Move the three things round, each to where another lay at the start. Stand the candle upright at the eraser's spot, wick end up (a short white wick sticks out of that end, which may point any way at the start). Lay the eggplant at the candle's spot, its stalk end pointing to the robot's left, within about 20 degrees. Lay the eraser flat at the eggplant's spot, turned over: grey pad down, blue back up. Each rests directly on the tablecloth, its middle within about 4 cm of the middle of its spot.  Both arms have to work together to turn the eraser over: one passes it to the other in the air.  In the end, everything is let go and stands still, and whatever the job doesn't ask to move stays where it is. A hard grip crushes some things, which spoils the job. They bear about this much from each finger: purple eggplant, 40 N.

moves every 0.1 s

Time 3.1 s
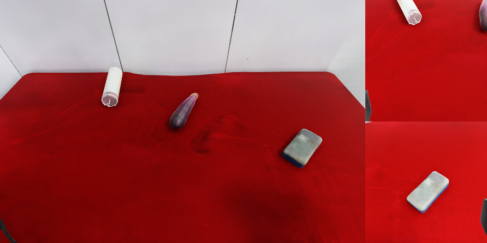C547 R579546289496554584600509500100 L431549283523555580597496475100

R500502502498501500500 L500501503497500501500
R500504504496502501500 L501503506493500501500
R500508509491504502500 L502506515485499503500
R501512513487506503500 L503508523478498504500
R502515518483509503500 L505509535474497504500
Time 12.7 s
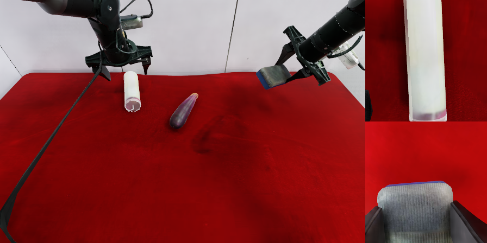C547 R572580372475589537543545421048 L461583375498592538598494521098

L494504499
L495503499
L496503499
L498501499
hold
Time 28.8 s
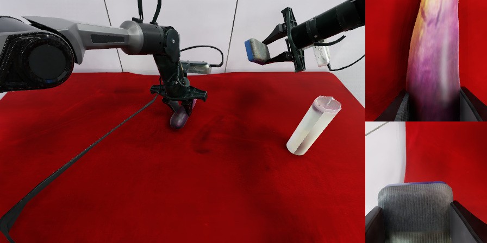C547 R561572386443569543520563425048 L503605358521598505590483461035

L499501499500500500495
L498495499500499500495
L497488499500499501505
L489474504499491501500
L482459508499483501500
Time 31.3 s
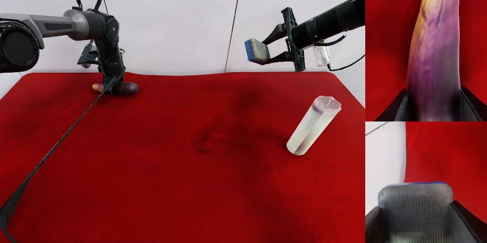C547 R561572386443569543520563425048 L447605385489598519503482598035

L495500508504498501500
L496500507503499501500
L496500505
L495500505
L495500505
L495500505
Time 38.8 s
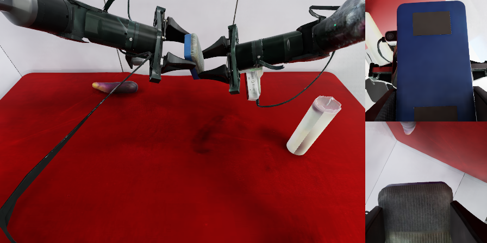C547 R512566359410538524497548412048 L508554352592535516503452588055

R499499500500500500540
R499499500500500500540
R499499500501500500536
R501501502501500499516 L500498499
R502502502 L500497498
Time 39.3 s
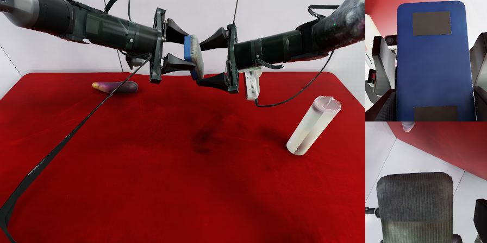C547 R511565359410537523497548412089 L508555353592535517502452588055

R502502501 L500497498
R502502501 L500497498
R502503501 L500498498
R507500499 L500498499
R512498497 L500498499
R524494493 L500500499502501501490
R534491488499501499500 L499502499504502503490
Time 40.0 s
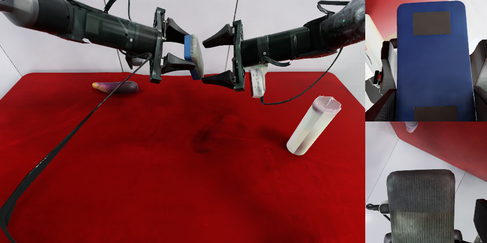C547 R516563359410537525497550413089 L508555353592535517503452588055

R535494487499503496500 L498507500511504508490
R532499488498505494500 L497512502517506512490
R520505491498505494500 L496517504525510517490
R512509495498504494500 L495521506531512521490
R506509498498503496500 L494524507534514524490
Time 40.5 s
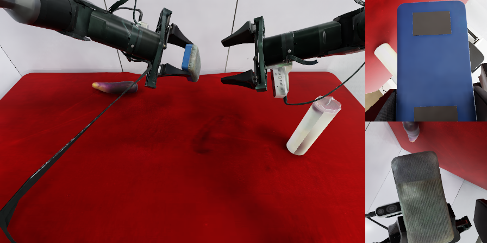C547 R525561356414542529496550414089 L507560352586548516524433571055

R504507499498502498500 L494527508535516525490
R503505498 L493526508535518525490
R502505498 L493527509535519525490
R502505498 L493529509534520525490
R502504499 L493530510533521525490
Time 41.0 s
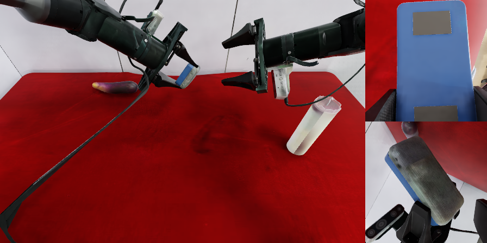C547 R526562355415543529496550413089 L505570353572566520562425525055

R502503499 L493531511533521525490
R502502500 L493530511532522525490
L492531511531524525490
L492533509530525526490
L491536509529526526490
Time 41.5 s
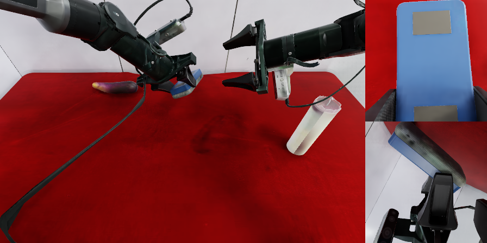C547 R526563355415544530495549413089 L503580355557577528582450472055

L492537508528526525490
L492539507525525523490
L492539507523524522490
L493540507520521519490
L494541506517519516490
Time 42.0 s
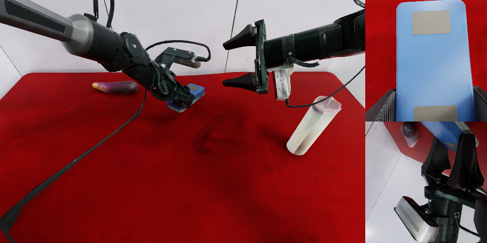C547 R526563355415544529495549413089 L501594357545582535574487434055

L495538505512514512490
L496535504508509508490
L497526503505504505490
L497519503504501503490
L497512502502500502490
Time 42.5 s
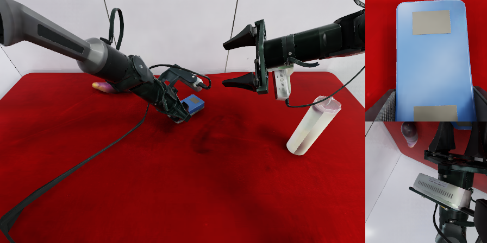C547 R526563355415544529495549413089 L501604357543582537567498426055

L497508502
L497507501
L497506501
L497506501
L497506501
L497505501
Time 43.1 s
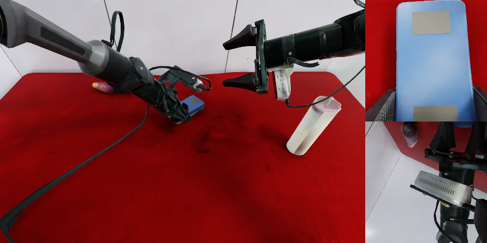C547 R526563355415544529495549413089 L501605358543582537567499426055

L497504501
L498502500
hold
hold
L499501500500500500535
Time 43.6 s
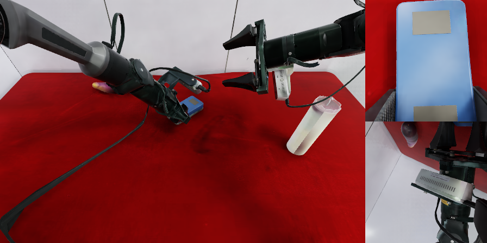C547 R526563355415544529495549413089 L500606358542583538567500426058

L500500500500500500535
L500500500500500500528
L500500500500500500508
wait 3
L498495499
L497491497
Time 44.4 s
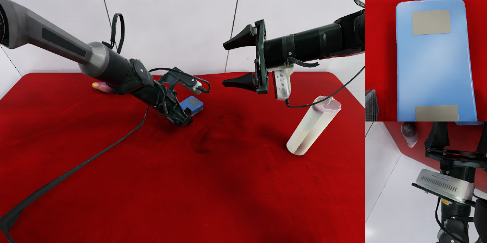C547 R526563355415544529495549413089 L500606358542583538567500425088

L492477493
L489463490
L486451487
L483446484
L484452485
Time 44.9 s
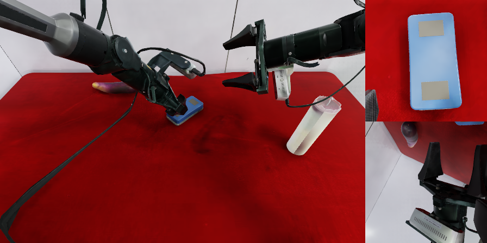C547 R526563355415544529495549413089 L495589354542582539566502425088

L485460486
L488473489
L491482491
L494491494
L496496496
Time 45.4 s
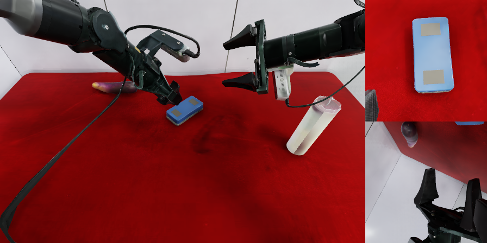C547 R526563355415544529495549413089 L492580351542582539566501425088

L497498497
L498498498
L498497498
L498498499
L499498500
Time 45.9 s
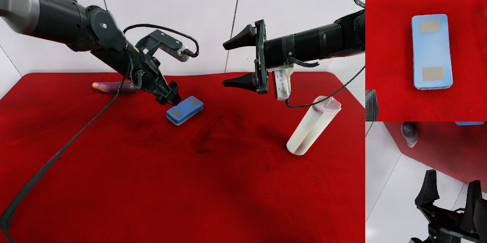C547 R526563355415544529495549413089 L492580350542583538567501425088

hold
hold
hold
hold
hold
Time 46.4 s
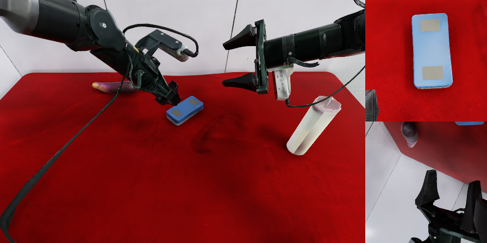C547 R526563355415544529495549413089 L492580350542583538567500425088

hold
hold
hold
hold
hold
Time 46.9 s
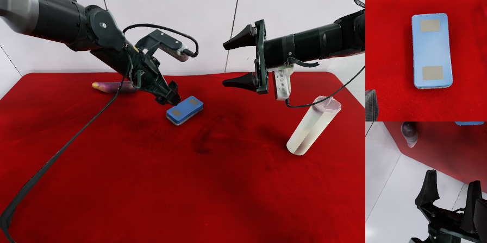C547 R526563355415544529495549413089 L492580350542583538567500425088

hold
hold
hold
hold
hold
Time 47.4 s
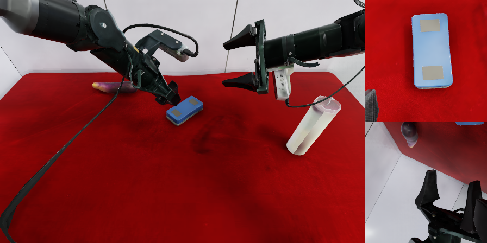C547 R526563355415544529495549413089 L492580350542583538567500425088

done
